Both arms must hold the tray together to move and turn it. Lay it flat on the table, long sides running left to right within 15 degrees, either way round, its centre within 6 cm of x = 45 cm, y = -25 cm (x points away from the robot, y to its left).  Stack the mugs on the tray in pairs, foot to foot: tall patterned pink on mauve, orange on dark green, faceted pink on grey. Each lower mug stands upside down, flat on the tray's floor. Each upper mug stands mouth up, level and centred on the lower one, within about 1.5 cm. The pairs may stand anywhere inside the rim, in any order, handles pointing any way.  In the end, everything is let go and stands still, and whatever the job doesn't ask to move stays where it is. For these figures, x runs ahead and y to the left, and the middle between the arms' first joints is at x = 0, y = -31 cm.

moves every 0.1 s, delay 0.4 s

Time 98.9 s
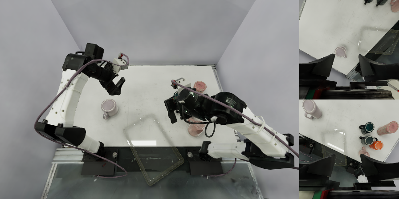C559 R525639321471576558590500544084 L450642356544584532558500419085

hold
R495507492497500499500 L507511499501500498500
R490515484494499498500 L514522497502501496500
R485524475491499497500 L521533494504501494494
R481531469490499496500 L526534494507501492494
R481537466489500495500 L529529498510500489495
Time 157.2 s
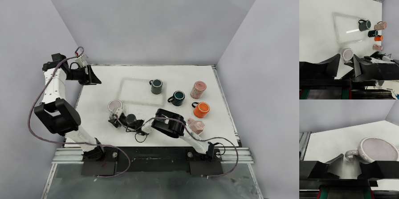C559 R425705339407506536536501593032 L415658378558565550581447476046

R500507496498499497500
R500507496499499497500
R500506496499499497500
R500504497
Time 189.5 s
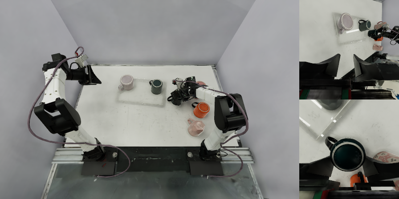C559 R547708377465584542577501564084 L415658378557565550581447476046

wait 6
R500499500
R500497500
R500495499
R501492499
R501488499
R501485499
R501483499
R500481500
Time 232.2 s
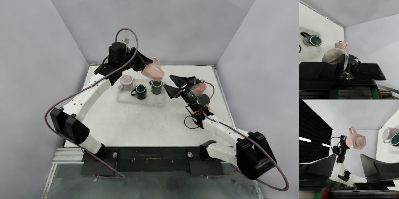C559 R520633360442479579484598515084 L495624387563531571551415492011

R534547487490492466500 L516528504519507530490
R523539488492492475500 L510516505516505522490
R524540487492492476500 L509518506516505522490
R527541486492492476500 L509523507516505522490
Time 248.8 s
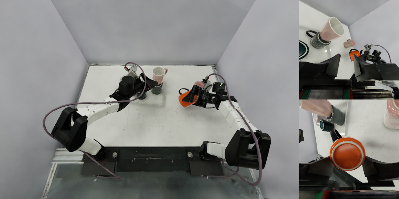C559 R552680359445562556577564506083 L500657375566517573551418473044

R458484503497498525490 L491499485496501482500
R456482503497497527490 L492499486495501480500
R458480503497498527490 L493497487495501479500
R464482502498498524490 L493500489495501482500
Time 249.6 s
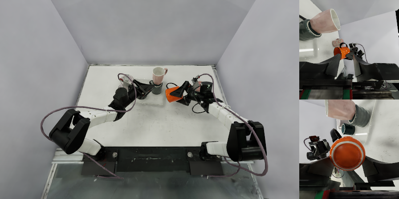C559 R528675364425538554546589501083 L497655368568498573516403483044

R481485496500496517490 L496513497496500496500
R485485495500497517490 L496512497497500499500
R486486495501497516490 L497514497497501501500
R486488494500497516490 L497517497497500502500
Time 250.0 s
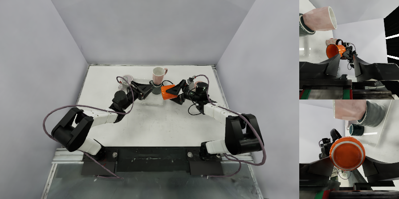C559 R521672366420526554531595500083 L496654367567492574503401486044

R487488494500496514490 L497518497496500503500
R488487494501496517490 L498517498497500503500
R490487493501497519490 L499511499498500502500
R492489492501497516490 L499507500
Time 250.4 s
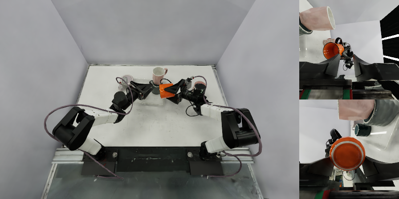C559 R518670367417517554519598499083 L496653367567490574500401486044

R494489490501497511490 L500503499
R497485491503498507490
R498486491504498505490
R498490491502498504490
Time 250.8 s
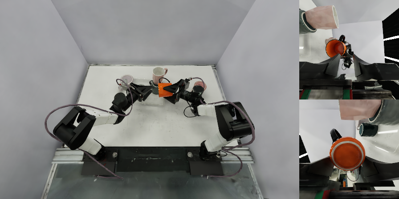C559 R515671368415507553506600497083 L496657366567493574502401489044

R498493491502498503490
R498495492
R498496494
R499497497
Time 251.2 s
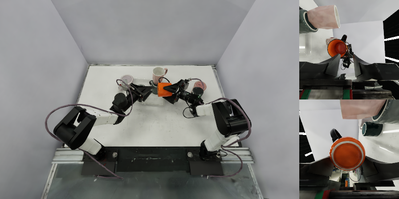C559 R515668368415502552501600499083 L496658366567494574502401489044

R500497500
R501497500
R501498501
hold
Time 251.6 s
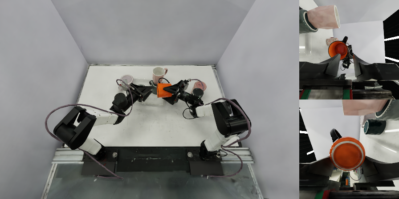C559 R514667366414500550499600499083 L496658366567494574502401489044

hold
hold
hold
hold
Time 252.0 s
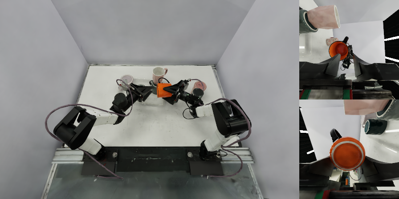C559 R514667366414499550499600500083 L496658366567494574502401489044

L507497509
L514494518
L523494521
L527495520
L527500513
L520503508
L516504508497499501500
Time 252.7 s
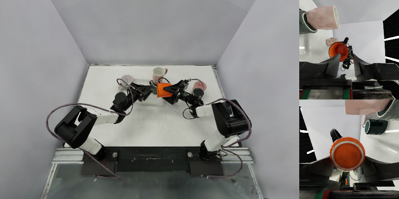C559 R514667366414499550499600500083 L498656370567492574502401488044

L514504507497499501500
L515504507497499501500
L516504506497499501500
L514504506498499501500
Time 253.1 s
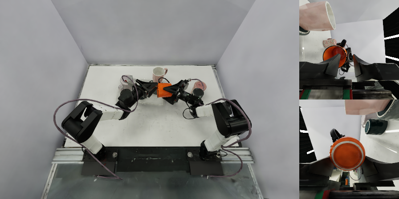C559 R514667366414499550499600500082 L504655371568491573501401487044

L513504506
L513505506498499502500
L512504506
L510503505
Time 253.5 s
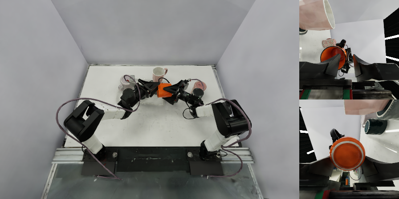C559 R514667366414500550499600499082 L507655372568491573501401487044

L507503505
L505505505498499501500
L505505504
L505504504
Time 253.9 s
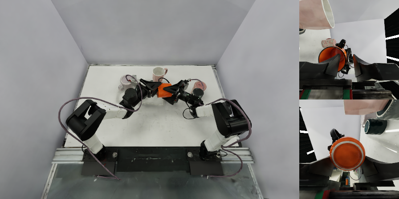C559 R514667366414500550499600499082 L509655372568491573501401487044

L505503503
L504502502
L502501501
hold
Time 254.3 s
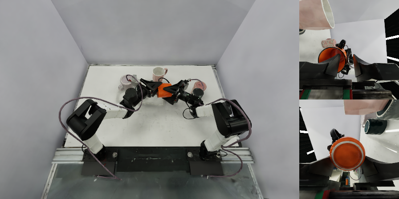C559 R514667366414500550499600499082 L510656373567492573502401487044

hold
hold
hold
hold
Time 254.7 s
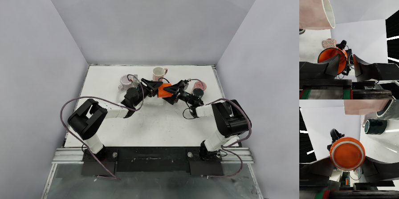C559 R514667366414500550499600499082 L511656373567493574502401488044

L500500500500500500460
L500499500500500500460
L500499500500500500467
R500500500498500501484 L499497500501500499492
R500500500498500501484 L499497500501500500492
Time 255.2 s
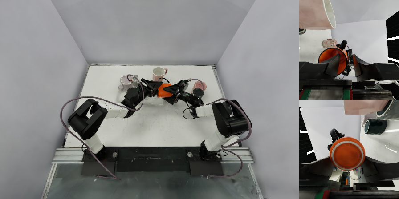C559 R514667366414500550499600500082 L511656373567493574503401489033

R500500500498500501484 L499497500501500500493
L499497500
L499497500
L499497500
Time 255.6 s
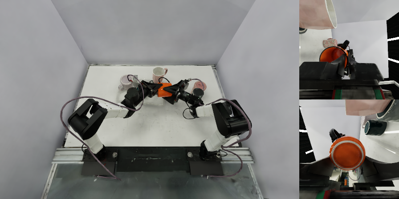C559 R514667366414499551500600501081 L511657374567494574503401490008

L500497500
L500497500
L499497500
L499497500
L500497499
L500497500
L499497500
L500497500
L499497499
L500497499
R500501500499500500514 L499498499
L499498499
L499498499
R500502500503500498500 L499497499
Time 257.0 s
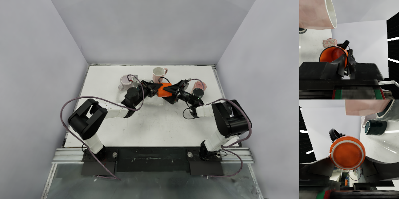C559 R514667366414499551499600500081 L511657374567495574503401490008

R500502500504500497500 L499497499
R500502500504500497500 L499497499
R505502497504500498500 L499497499
R511502495503500498500 L500498499
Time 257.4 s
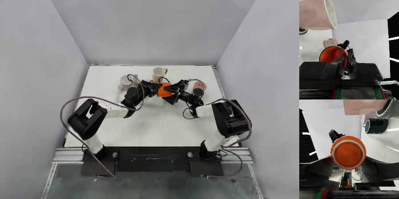C559 R514666366414499551497600496084 L511657374567495574505401489008

R520503491 L500498499
R529504487
R537507483 L496501500499500504493
R540508481 L492501500499499510493
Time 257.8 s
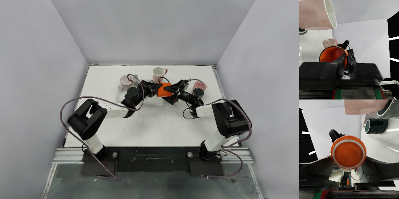C559 R514666365414499550498600498085 L511657374567494574504401489008

R532510482500499494500 L487502500499499518493
R523511485499499490500 L484502500499499523493
R516514488498498482500 L482502503500499526493
R516521491495498477500 L484503505500500527493
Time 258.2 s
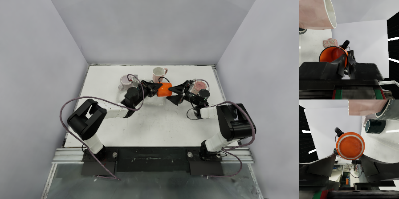C559 R524664362414498551498600501085 L510657373567497574506401491007

R522526499493500473500 L486503507500501528493
R526531502491501471500 L486504506499501528493
R530538502488501471500 L485506506499501528493
R534541502487502470500 L484506505499500528493
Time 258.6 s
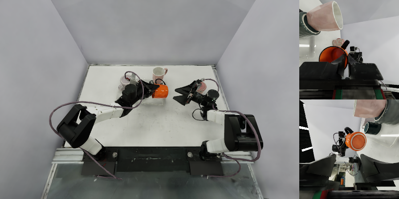C559 R531660360415503552510599511085 L505659373564515575529404494007

R538540503488502470500 L483506506500500529493
R540539503488501470500 L482506507500499529493
R542541504488501470500 L481505507500499529493
R544541505488501470500 L481506507500499529493
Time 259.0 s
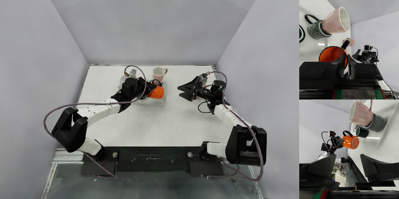C559 R539659364420522556535592514085 L501662373560533573552415496007

R545539506489501470500 L482510507499499530493
R545537508490500471500 L482515507498499531493
R533533502490500479500 L487517506498499525493
R533533502490500479500 L489520504497499525493
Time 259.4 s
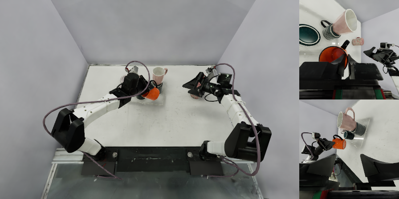C559 R551662370432543560561579513085 L496663374550548573572430497007

R535532504490500478500 L489519502497499527493
R529527504491500483500 L492513504498499522493
R533528507492501481500 L491511505499499523493
R533531505492501479500 L489512504499499525493
